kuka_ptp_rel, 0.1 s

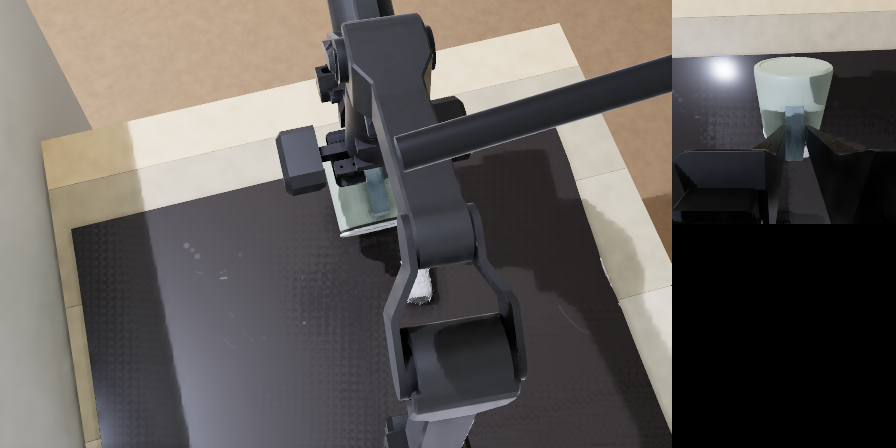R joints -6 95 79 -69 1 -3, 313 -35 144, 8 -3 -100, -5 -100 3, 15. Camera -70 109 927, 39 -11 -91, -26 -96 0

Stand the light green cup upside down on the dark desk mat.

PTP_REL {A1 -1.26, A2 -3.60, A3 -4.43, A4 4.84, A5 -0.33, A6 -0.85}
GRIP(0.0)
